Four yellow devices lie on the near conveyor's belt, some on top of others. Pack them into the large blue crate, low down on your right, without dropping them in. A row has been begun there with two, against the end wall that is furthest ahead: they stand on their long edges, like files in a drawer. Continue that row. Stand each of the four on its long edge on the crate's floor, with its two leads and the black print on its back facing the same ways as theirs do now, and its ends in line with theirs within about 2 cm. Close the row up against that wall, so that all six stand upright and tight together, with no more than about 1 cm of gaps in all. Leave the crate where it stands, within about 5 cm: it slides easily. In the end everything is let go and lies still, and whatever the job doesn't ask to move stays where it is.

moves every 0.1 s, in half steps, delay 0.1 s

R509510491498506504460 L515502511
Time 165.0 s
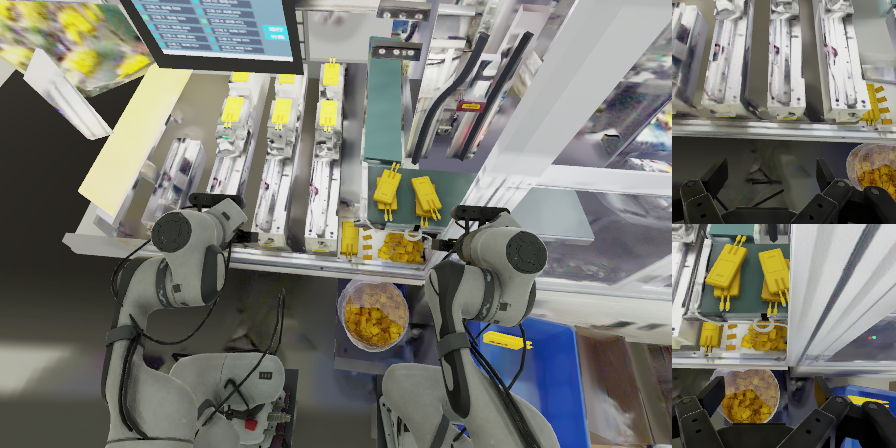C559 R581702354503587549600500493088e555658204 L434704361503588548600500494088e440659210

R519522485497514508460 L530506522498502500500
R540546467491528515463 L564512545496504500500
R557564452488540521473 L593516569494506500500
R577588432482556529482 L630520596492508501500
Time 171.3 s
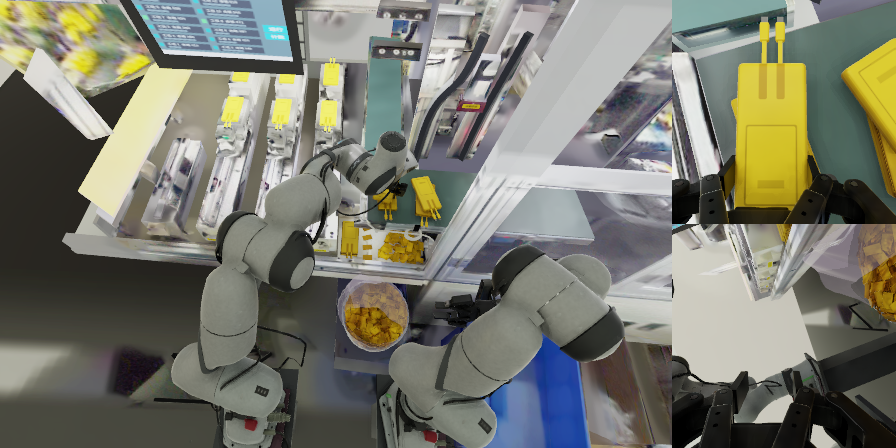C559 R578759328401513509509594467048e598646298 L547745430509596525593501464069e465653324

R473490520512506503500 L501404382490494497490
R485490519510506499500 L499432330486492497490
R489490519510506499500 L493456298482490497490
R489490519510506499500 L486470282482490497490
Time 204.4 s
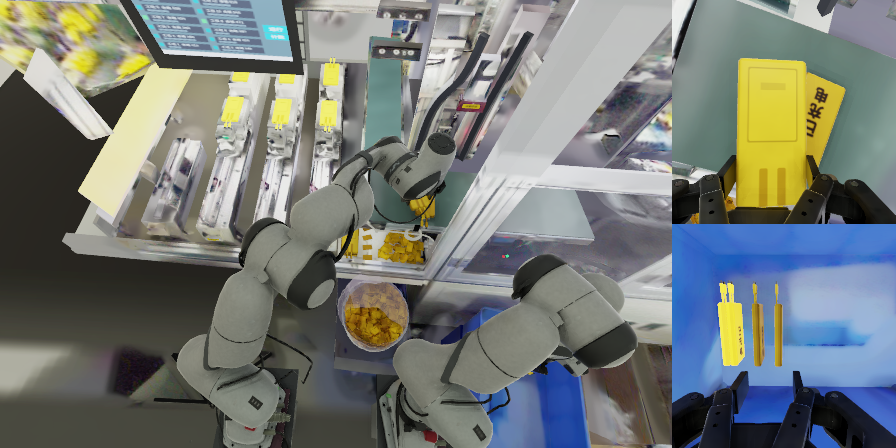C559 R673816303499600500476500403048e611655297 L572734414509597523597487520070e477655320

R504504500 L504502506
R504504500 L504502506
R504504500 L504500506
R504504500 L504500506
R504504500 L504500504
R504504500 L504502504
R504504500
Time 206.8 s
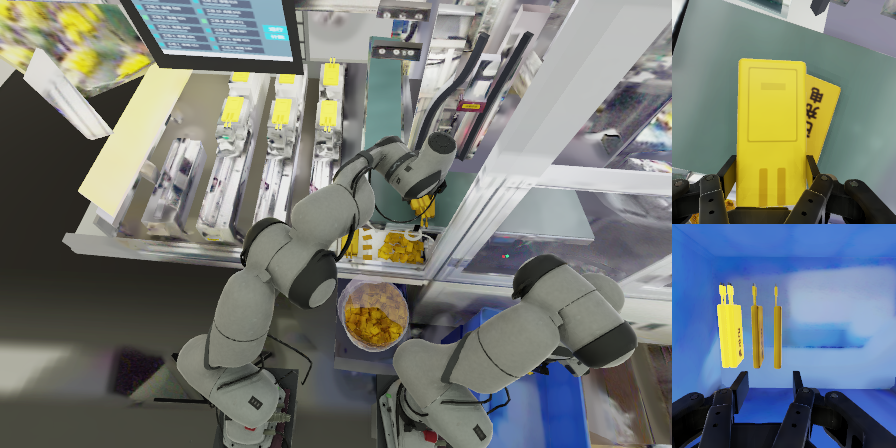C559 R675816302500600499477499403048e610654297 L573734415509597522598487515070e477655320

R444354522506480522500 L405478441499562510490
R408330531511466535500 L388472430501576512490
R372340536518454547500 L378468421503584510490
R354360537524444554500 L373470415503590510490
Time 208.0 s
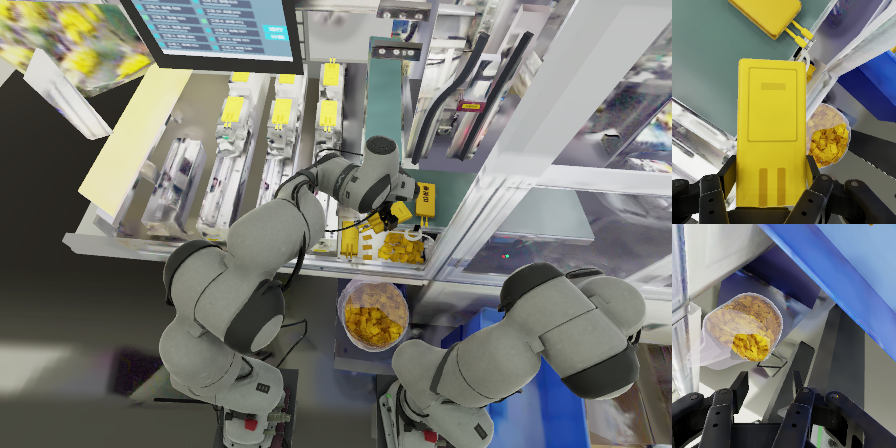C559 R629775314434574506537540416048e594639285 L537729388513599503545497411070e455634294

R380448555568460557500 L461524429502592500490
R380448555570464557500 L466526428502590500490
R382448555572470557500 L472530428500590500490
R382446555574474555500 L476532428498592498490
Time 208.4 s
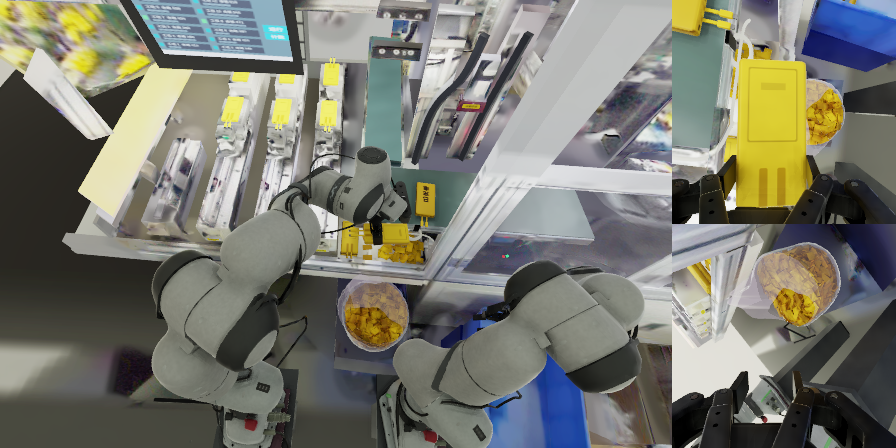C559 R610767320414550510536573442048e598642287 L534732378514599497500497400070e453632289

R370450554574480553500 L484536425496592496490
R358452555572486551500 L490538425496592496490
R355468547555494538500 L498540424496592494490
R359480539540498527500 L504542423495592492490
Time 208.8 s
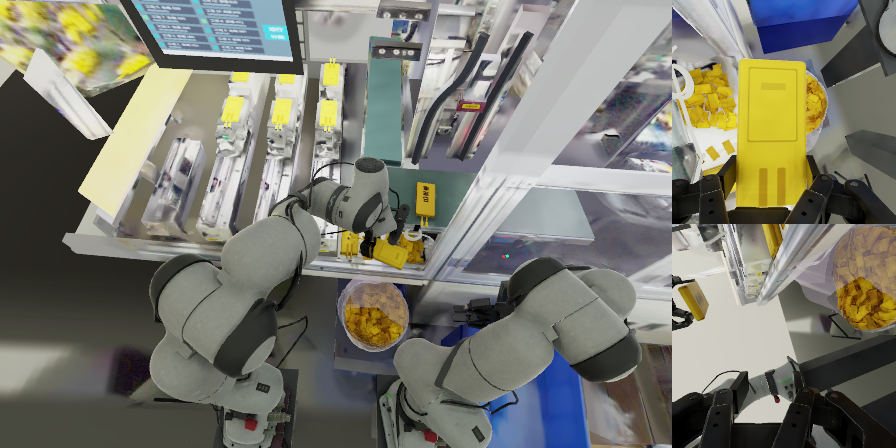C559 R592760326403522511519595475048e602646291 L532738368513599489455496411070e453632287

R388486527525502514500 L512544425493592492490
R413490519515504507500 L519548428493592492490
R447494514510504499500 L531556433491592493490
R469496512506506496500 L543562437489592493490
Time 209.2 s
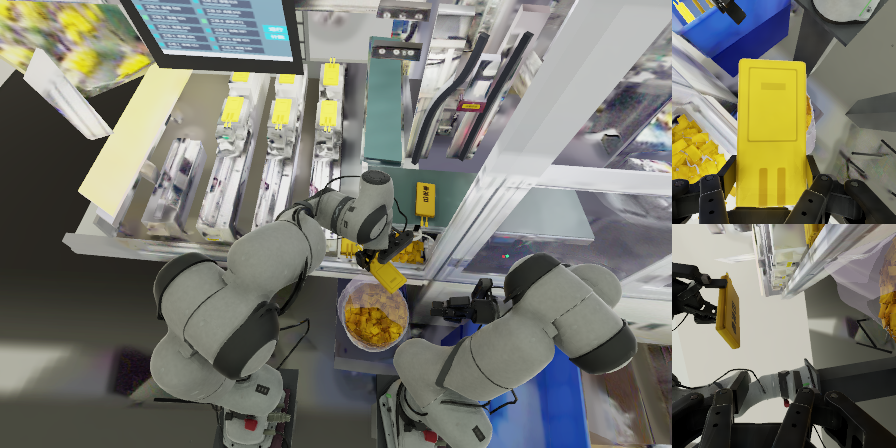C559 R577759329401509510508599486048e602647294 L535744358509598482419497441070e455632288

R481496511506506494500 L562572441488592495490
R487494513506506494500 L578576450488590499490
R487494511506506494500 L587572463488582501490
R487494511504506494500 L590568473488572503490
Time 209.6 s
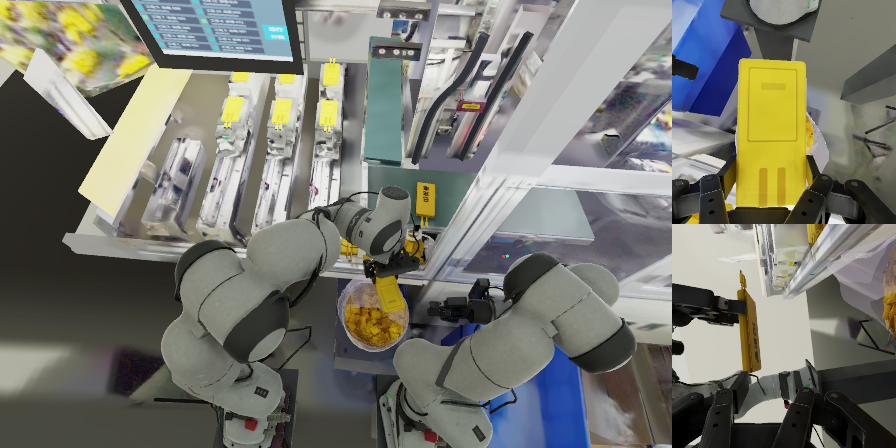C559 R575759330401509511507599487048e602646294 L543754348502597475401498483070e459635295

R487494509504504494500 L573554486488554503490
R488494505 L554540496490540505490
R492496503 L530522504494524504490
R496500500 L515508509498514502490
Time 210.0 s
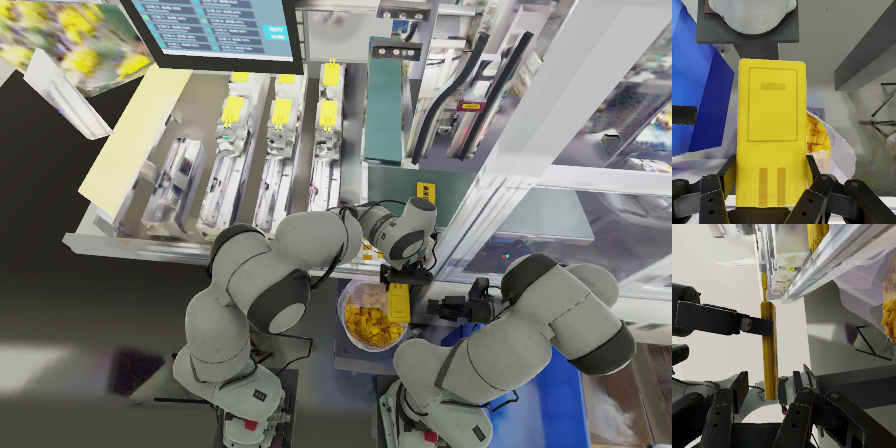C559 R574759331401511513510599488048e600645293 L553762344495595470401498510070e467641306

L505500510500508502490
R502504500 L498496506
R502504502 L494496504
R504504502 L494496504
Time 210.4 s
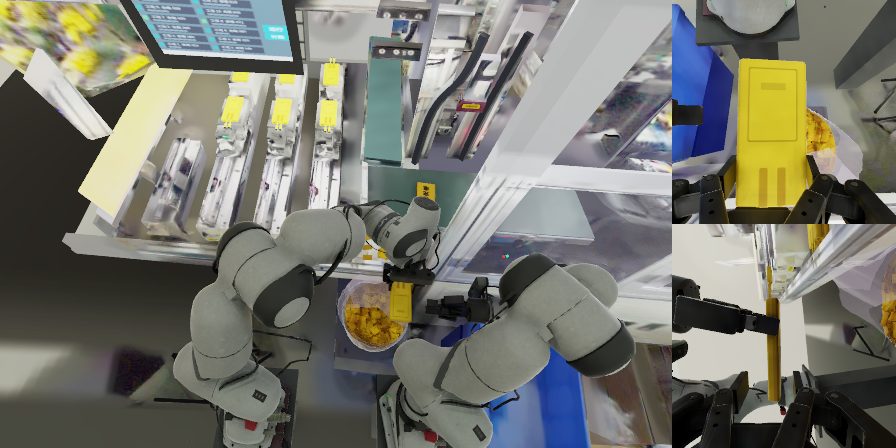C559 R573758331402512513511599489048e599644292 L555763344494595469401498513070e468643309

R504504502 L496498502
R504504502
R504504502
R504504502
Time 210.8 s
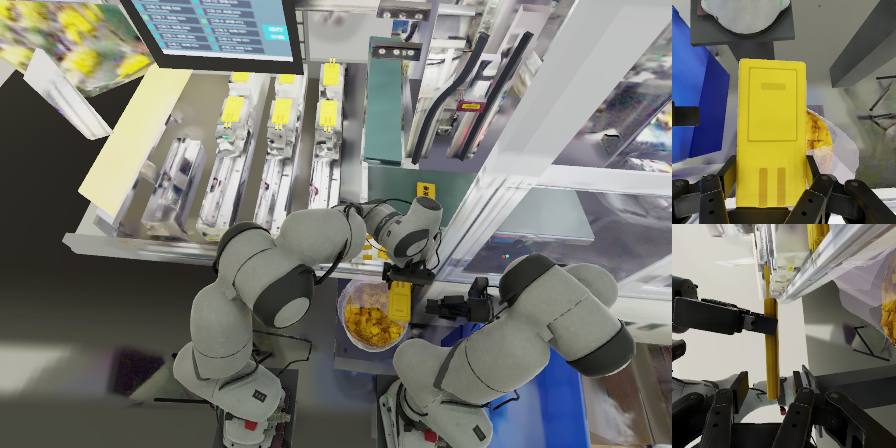C559 R573758331402512513511599489048e599644292 L555762345492595470401497515070e468643309

R504502502
R504502502
R504500502
R504500502
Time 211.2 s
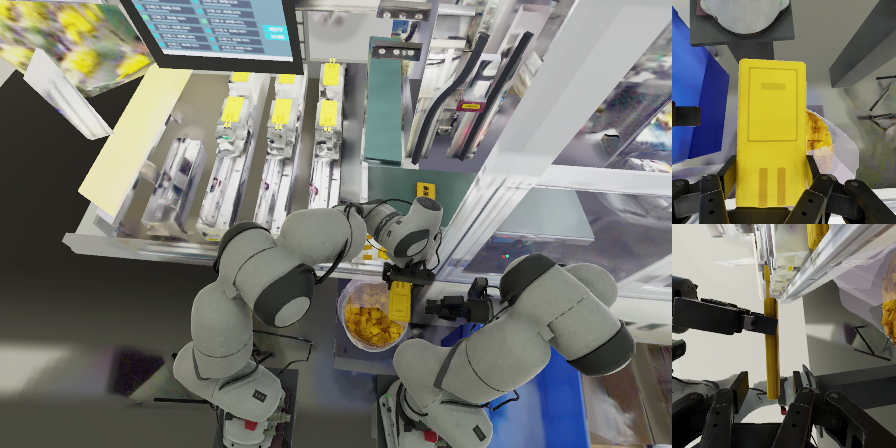C559 R573759331402512513510599488048e599644292 L555763345492595470401497515070e468643309

hold
hold
hold
hold
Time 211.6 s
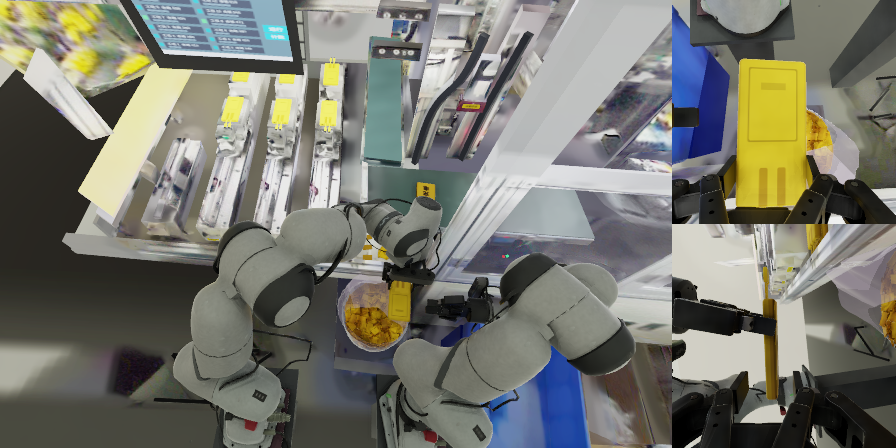C559 R573759331402512513510599489048e599644293 L555763345492595470401497515070e468643309

hold
R484498501
R470498502
R442500504
R416502504502500502500
R410504503
R416506500
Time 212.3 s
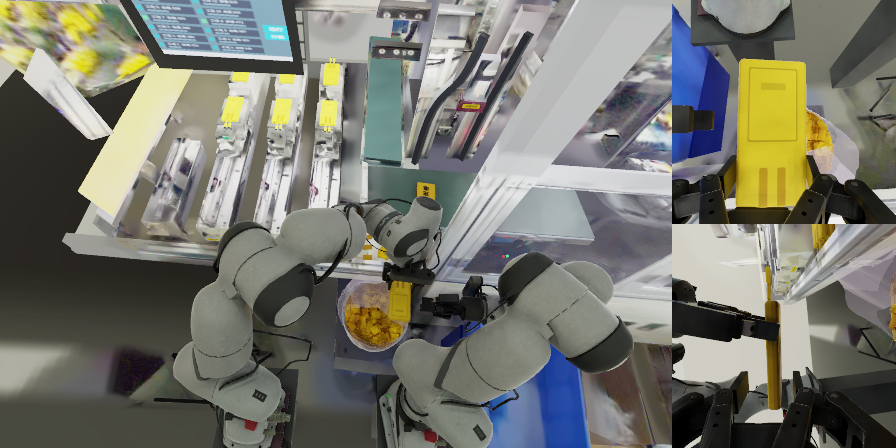C559 R568759333401509513507599489048e599644294 L555763345492595470401497515070e468643309

R432504499
R446502498499502492500
R463498495499502492500
R475496494499502492500
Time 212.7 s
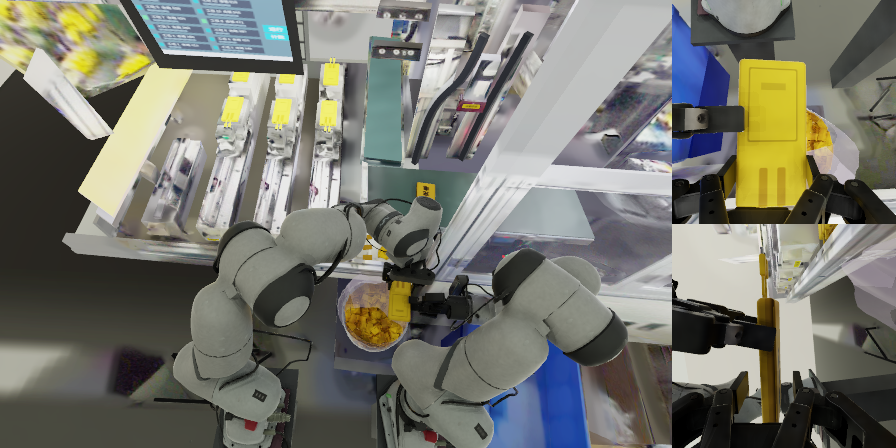C559 R559760334401507513506599490048e597644295 L555763345492595470401497515070e468643309

R485496493499502492500
R487498493499502492500
R489498493499502492500
R487498493500502494500
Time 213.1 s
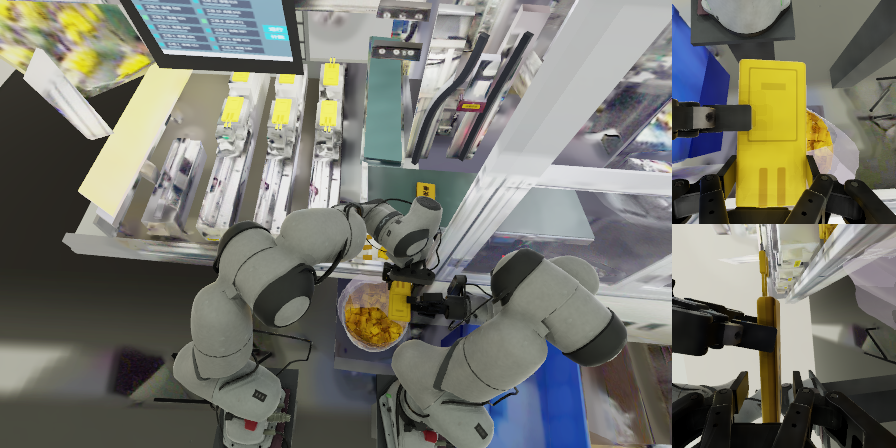C559 R558760334401508513506599490048e596643295 L555763345492595470401497515070e468643309

R489496493500500494460
R492496497500500496460
R494498498500500496460
R498500500500500498465
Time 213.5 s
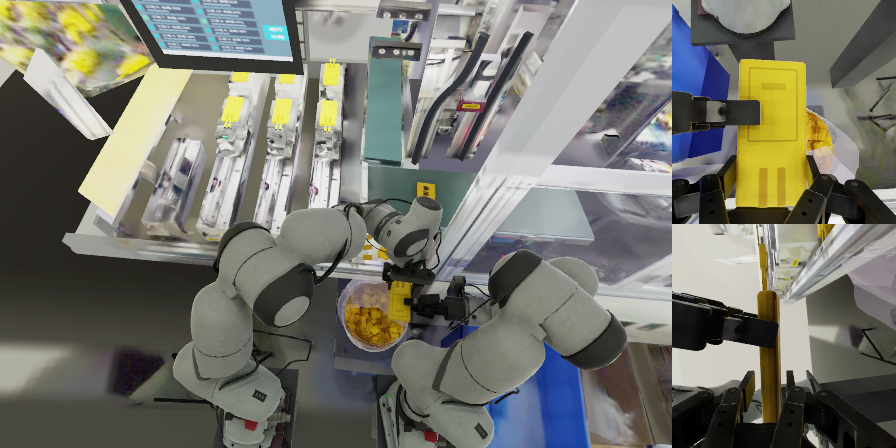C559 R556760333401510514509599490030e594642294 L555763345492595470401497515070e468643309

R500502500500500500474
R500498502498500502482
R500498502498500502482 L500500500500500500519
R500498502498500502482 L500498500500500500519
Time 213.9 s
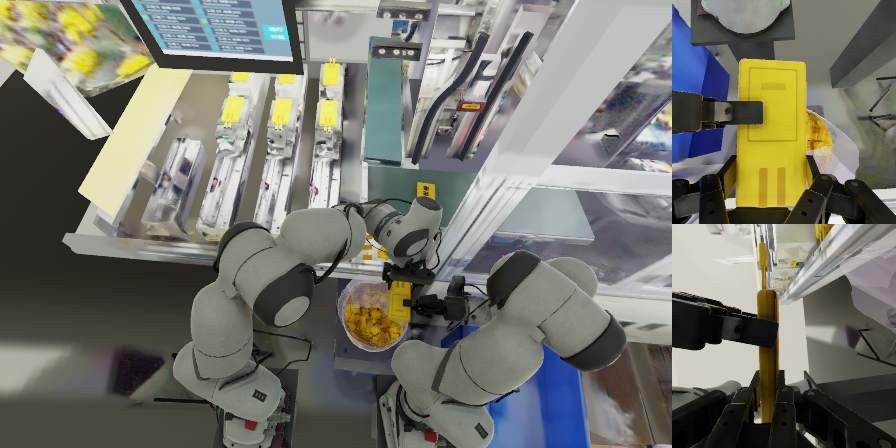C559 R556760333402512514511599490018e593641293 L555763345492595470401497515070e468643309

L500498500500500500519
L500498502500500500512
L501480508
L501464512
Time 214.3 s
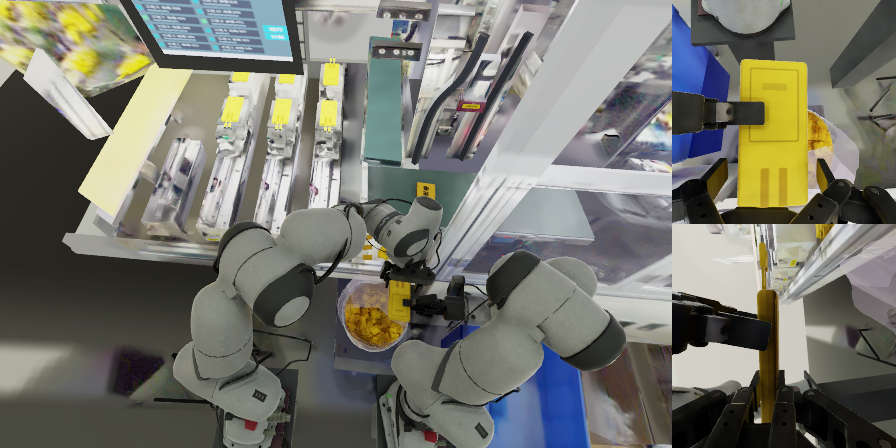C559 R556760333402512514510599490018e593641293 L555762345492595470401497515088e468643309

L498430522500494500500
L494404531502488500500
R518496499 L470390530504464500500
R536494495 L452388526506442498500
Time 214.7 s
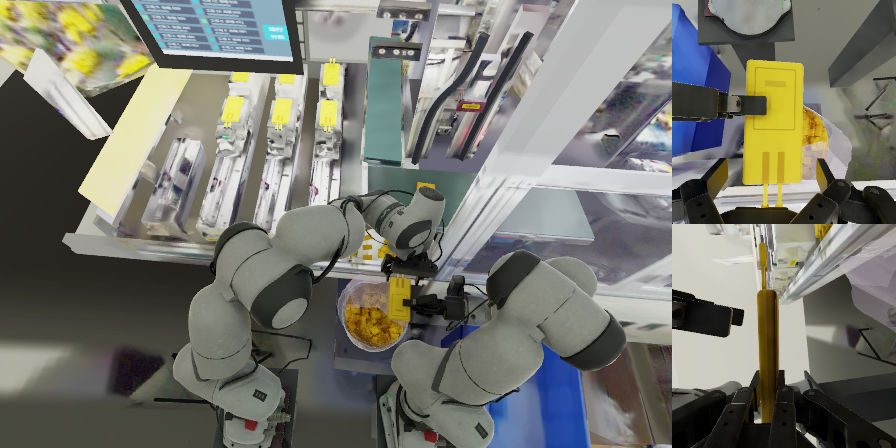C559 R556760333402512514510599489018e593641293 L555754349493595471401496511088e466642307

R575490490 L429394521508424497500
R609486484 L413404519508414497500
R652492468485500493490 L411418521508408499500
R679500456471502482490 L420430524508404501500
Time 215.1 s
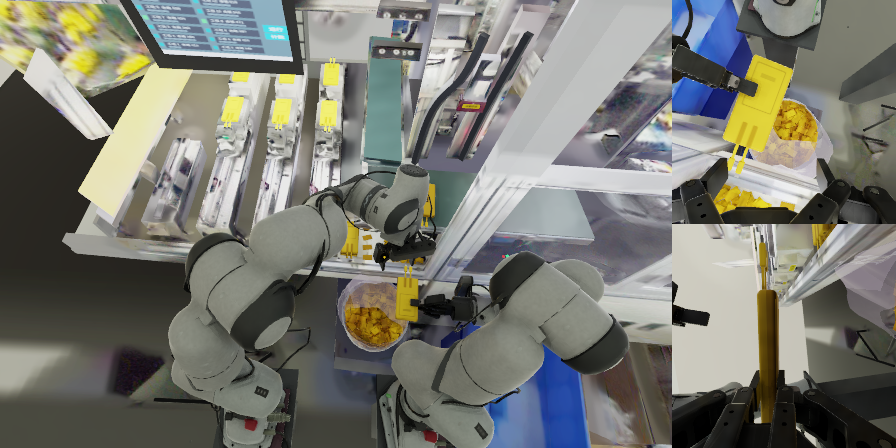C559 R564759332402513515511599488018e594641292 L547738354503596473403496475088e459635297

R682514444452506470490 L438444535508404503500
R672520437439510461490 L457456545508404503500
R656522436432516455490 L476470558510404505500
R646526437430520447490 L489478567510402505500
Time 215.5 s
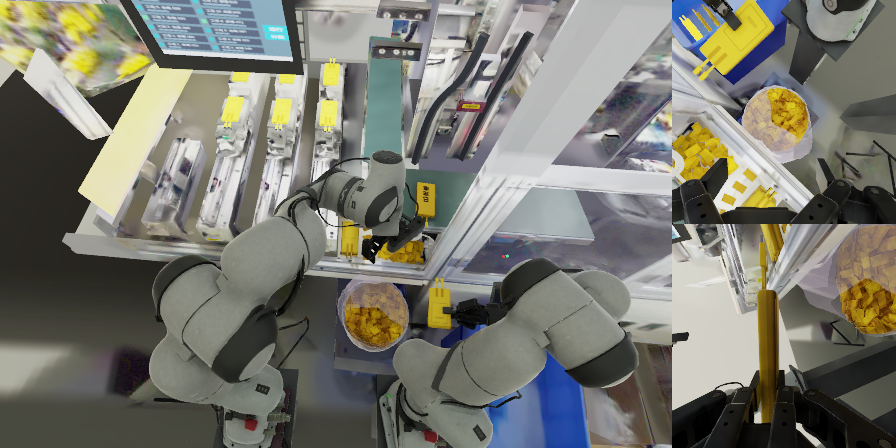C559 R590761325406530516523591465018e596641287 L538728360510598481426494434088e454631286

R642526437432526445490 L500486576508402503500
R640524435433530443490 L502488582508404505500
R640524435435536443490 L509488590508404503500
R640524435437540441490 L517488593508404501500
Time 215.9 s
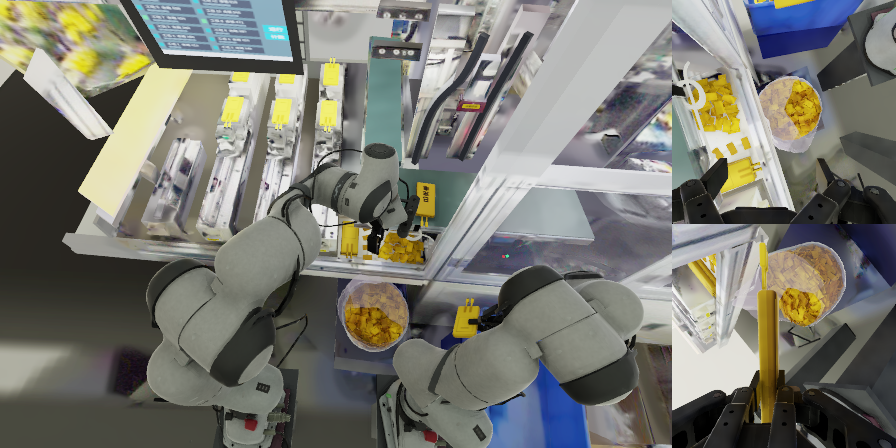C559 R610766317419557514535565433018e591637282 L536724369512599490466495406088e453631285

R640526435441544440490 L529494598508404499500
R636526436445548440490 L538500599506404498500
R633530434451552440490 L550506601506404496500
R631534434455554439490 L560512602504406494500
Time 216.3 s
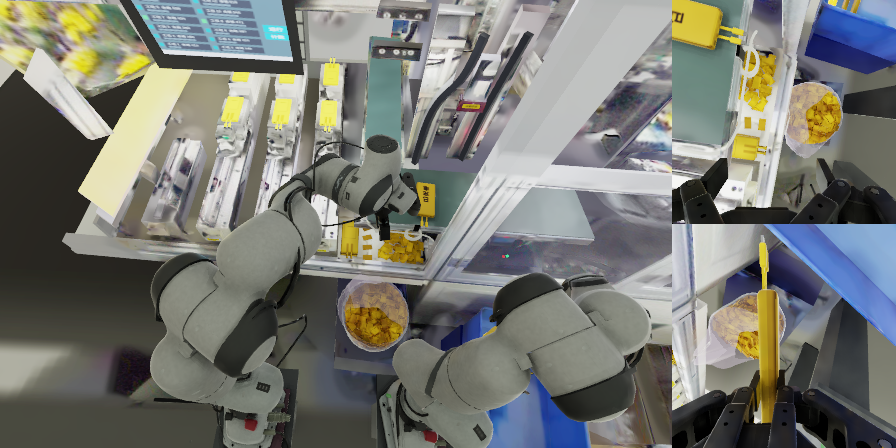C559 R632770309442581510530532410018e586634277 L537721380512599501515499401088e454632289

R629546432461558439490 L580518600503406492500
R629558434465560438490 L594526601503406492500
R626590436472558442490 L620538603503406490500
R620616439476556444490 L638548606503406490500
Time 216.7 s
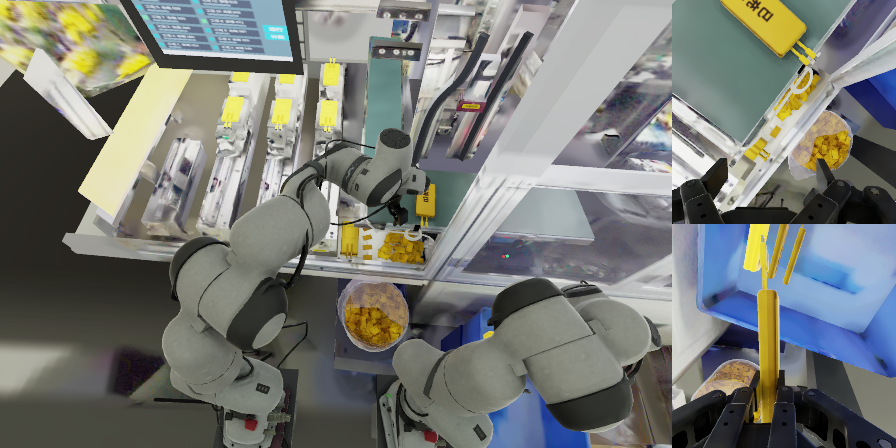C559 R652777300472596506504508400018e585634275 L544722393510599509559502420088e458636299

R600652446481546455490 L659560610503406488500
R581682456483536465490 L671570611503408488500
R556702470488520479490 L660570602501418490500
R539712479491508487490 L643566591501428492500
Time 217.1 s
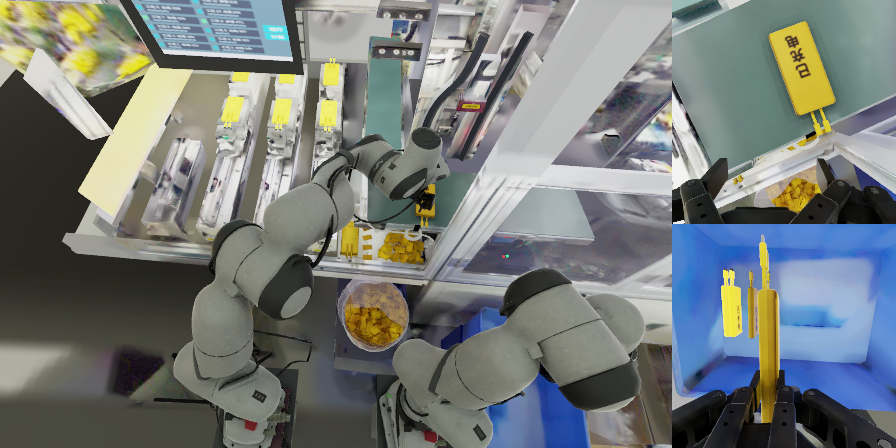C559 R665795294496600503478502402018e595640282 L563727405509598517590500456088e469646313

R529696488494498494490 L610552574500446494500
R529676492496494496490 L583538560502460496500
R532634498500492498490 L553524542502476496500
R530598502502492496490 L532514530502486498500
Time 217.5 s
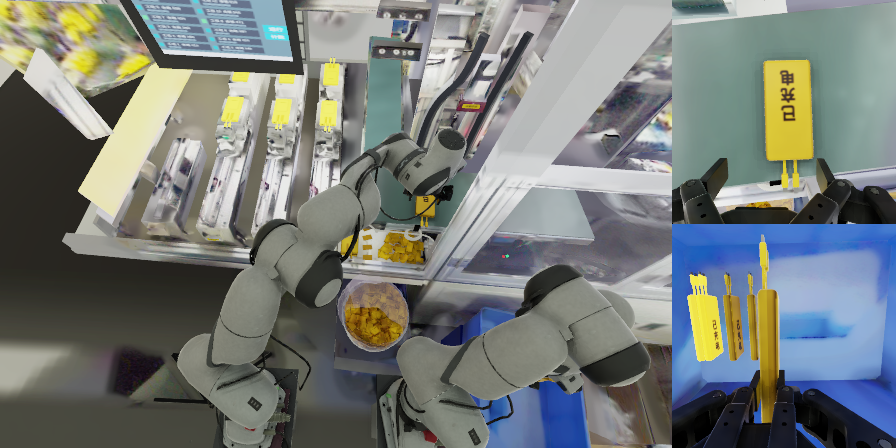C559 R666821291498600499474499404018e614655290 L577734414507598519598497482088e481660322

R528558502502492496490 L519510519500494500500
R524532504502492496490 L513510511
R520516504502492496490 L513512507
R516508505502492496490 L512516503
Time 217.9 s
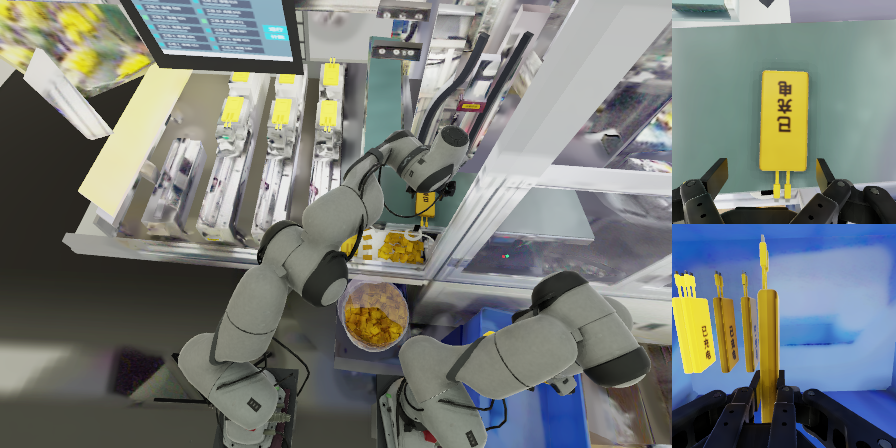C559 R668830291498600499473499404018e621663291 L579734416507598519599496486088e484665324

R512508503502490498490 L512516501
R510510501502490498490 L508512499
R508510499502492498490 L504506502
R506510498
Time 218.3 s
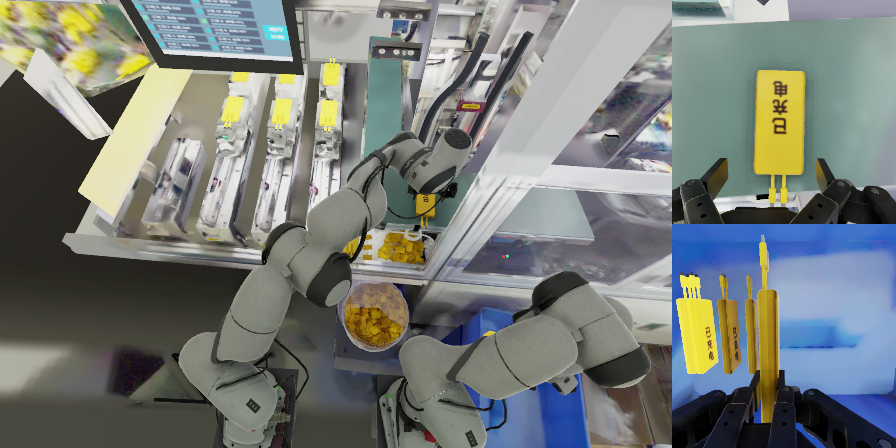C559 R669830292499600500475499403018e622663291 L581736417506598519599497486088e486667324

R504508498 L496496500
R502504498 L496496500
L496498496
L498498496
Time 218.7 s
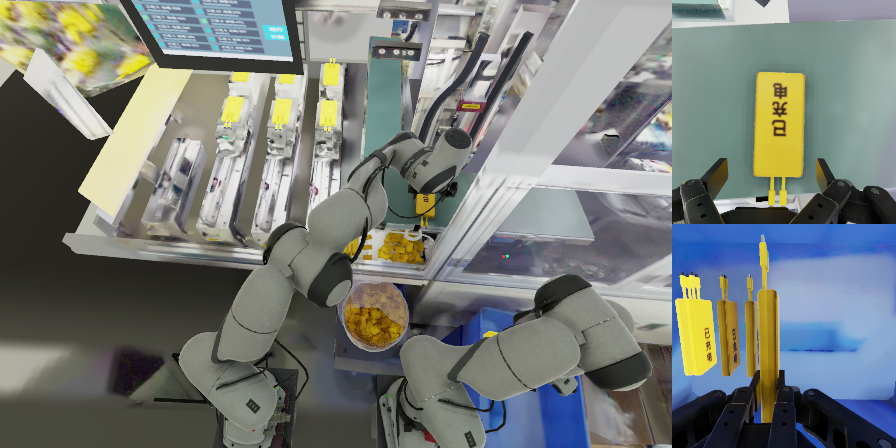C559 R669831291500600500477500403018e623664290 L581736417506598520599497486088e486668325

R500496502 L498500496
L498500496
L498498496
L498500496
L498500496
L498500496
L498500496
R498516500 L502516500
R496534500 L506534502500502500500
R496576500 L510560505500504500500
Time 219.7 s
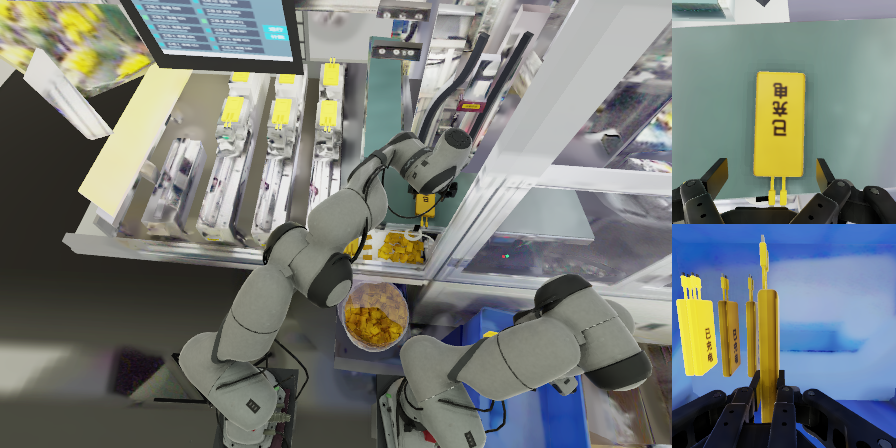C559 R670831292500600500477500403018e624665290 L581736417506598519599497486088e486668325

R496614500 L515580511
R500642498 L517578517504504496500
R504658496 L517570519506504496500
R506640496 L515554519506504496500
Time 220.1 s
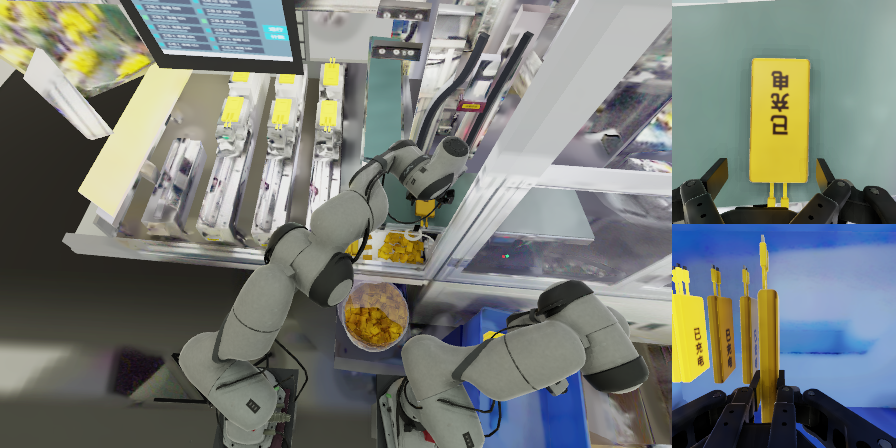C559 R668843292500600500477500403018e629674289 L581745416505598517599498485088e487669326

R510616499 L513540517506502496500
R510586501 L513524517506502496500
R512564505 L511514517506502496500
R510550505 L513508517506502496500
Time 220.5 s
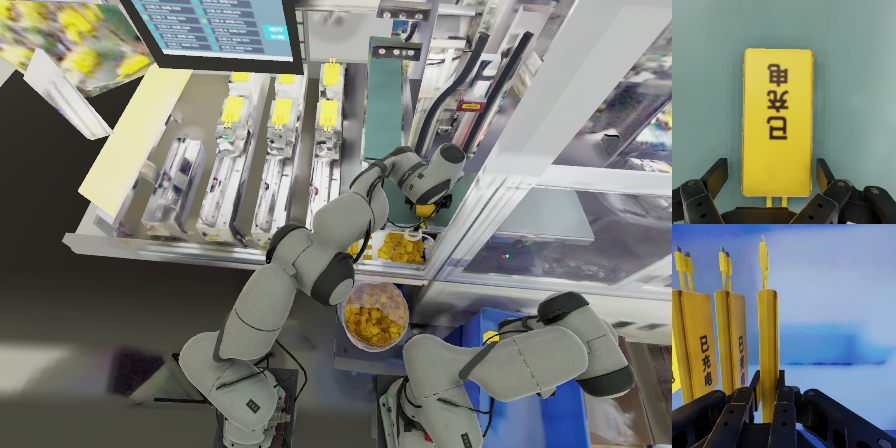C559 R668858291499600499476499403018e636689289 L581751416505598517599498485088e487671326

R508544505 L513506517506502496500
R504534504 L513506517506502496500
R502526502 L513506517506502496500
R500518500 L511508515506502496460
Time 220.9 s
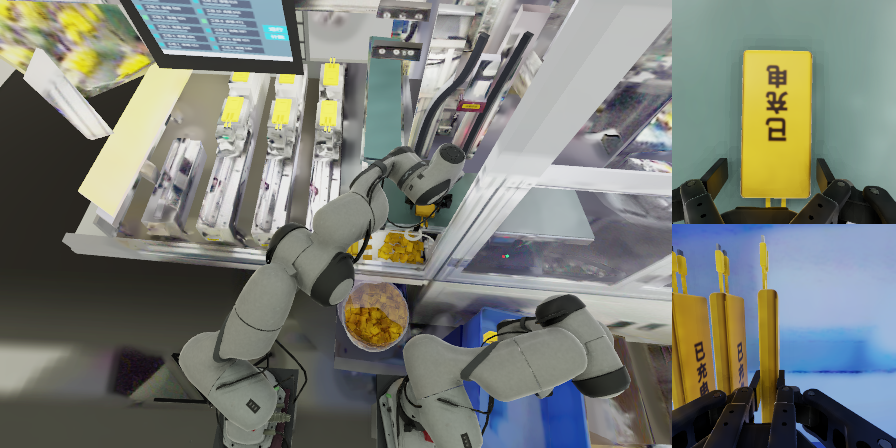C559 R669863292500600499476499403018e637693289 L582751417506598518599497485088e487671326

R500514500 L507508512504502498460
R500510500500498500514 L502506506502502500460
R498506498500498500512 L500502502502502500460
R498504500500500500512 L500500502500502500460
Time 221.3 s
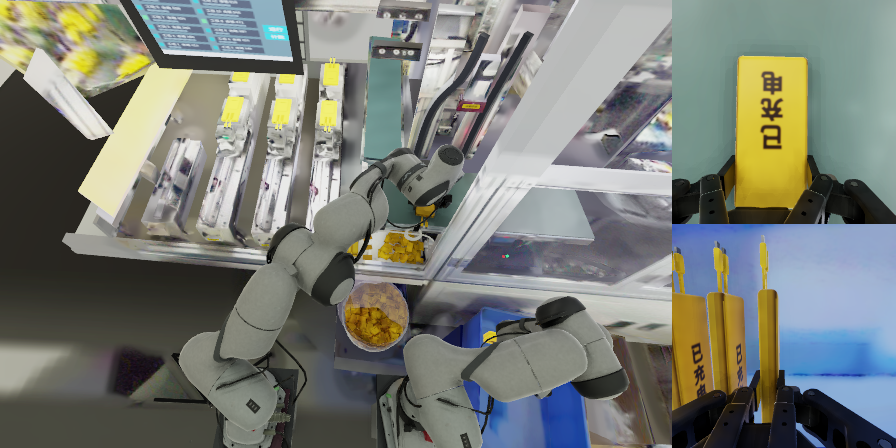C559 R669864291500600500477500403022e637695288 L583752418507598519599496485069e488672327

R498500500 L500500500500502500460
R496484500 L498484500500500500460
R496466500 L498468498
R496428500500500502518 L477444482
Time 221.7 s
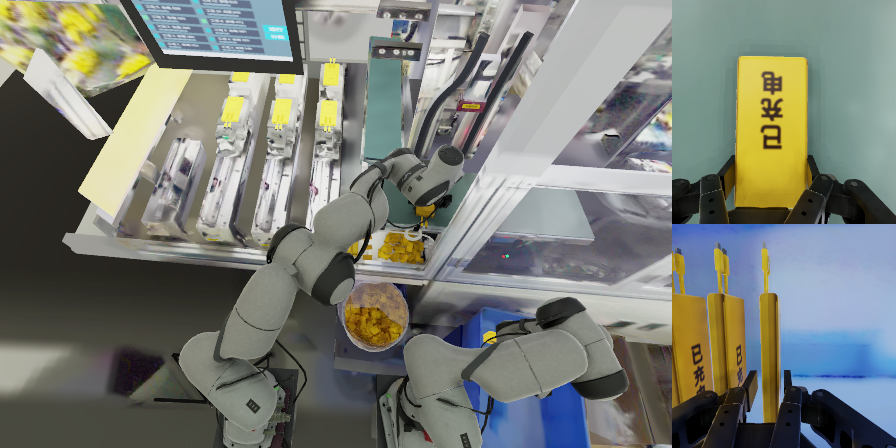C559 R670864292500600500477500403030e637694288 L583752418507598519599496484069e487671327

R494390500500500502518 L455420463
R490340499500500502515 L426406421496500500490
R480302496498500504506 L401404379494500498490
R469276494499502508500 L388416340490498497490
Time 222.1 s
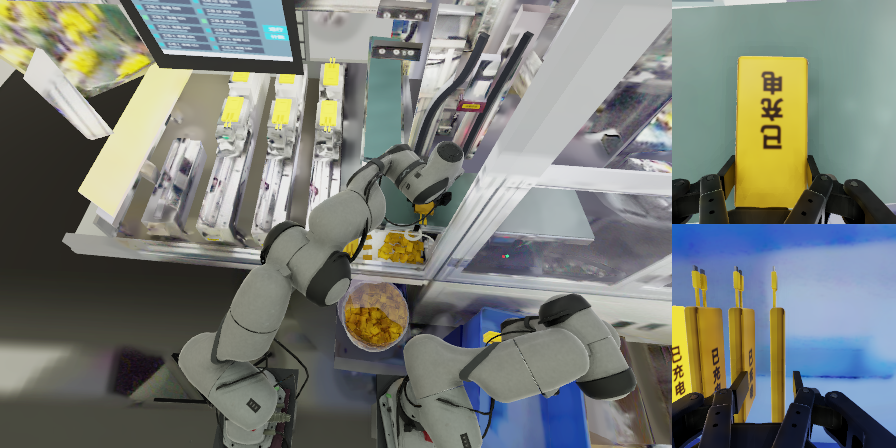C559 R673854292503600500478501403048e634686288 L579745416508598520599496484069e484664323

R460264497499504510500 L376430315488498497490
R442260506499512514500 L368448297486498499490
R427264514502520520500 L364464290484498499490
R398276528502536532500 L372480289486498499490
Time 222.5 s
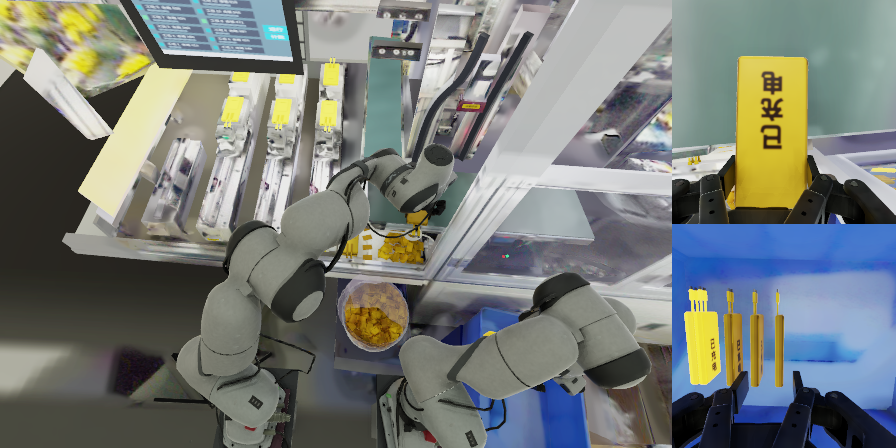C559 R675825291501600499478499403048e620661290 L568734395510598515598493484069e471645310

R376288537503548542500 L382486294488496497490
R357314547500560552500 L400504297490496495490
R348338554497568560500 L419520300490496495490
R346368554491570563500 L441546308492496495490
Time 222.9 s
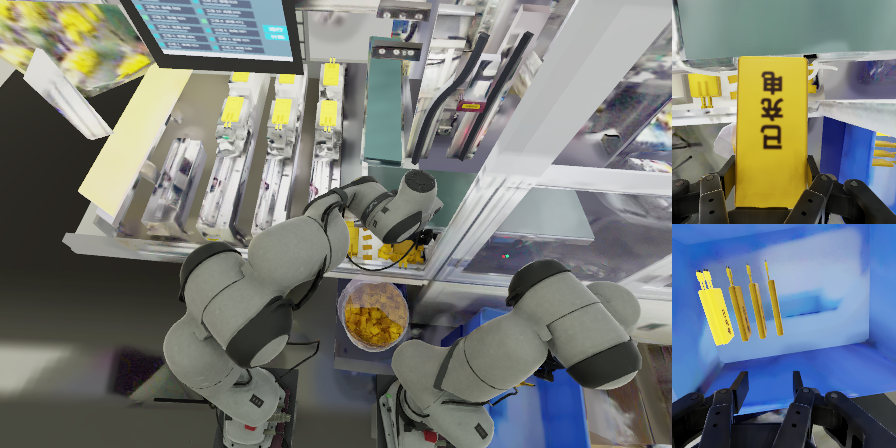C559 R663797297482598501458493409048e599643288 L554735367510599506599491485069e459634291

R350392556483570565500 L462564316492496495490
R358412555475568566500 L485582331493496492490
R366424558471566568500 L500590342493494492490
R370430562465564569500 L508582367494494494490
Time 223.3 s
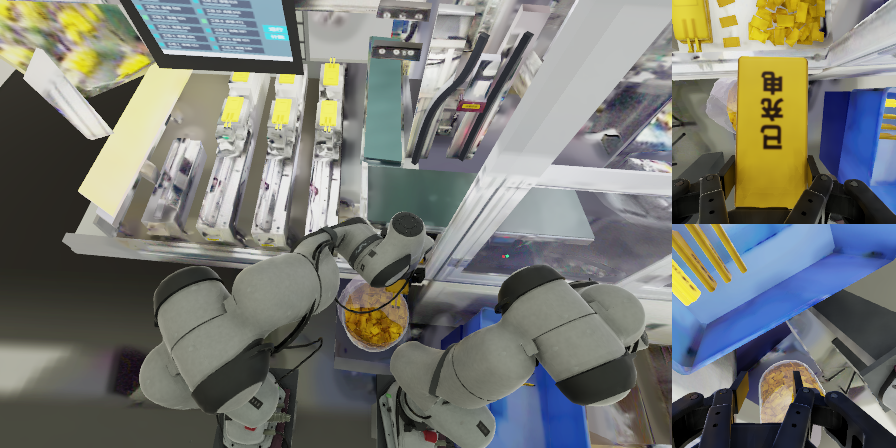C559 R642782304453588505437470428048e591637283 L550747341511599501598489485069e454631278

R375434566463562569500 L513570387494492494490
R379438567457558569500 L514546419496492494490
R381440569453554572500 L518530442496492494490
R381440571449548572500 L516512467496492496490
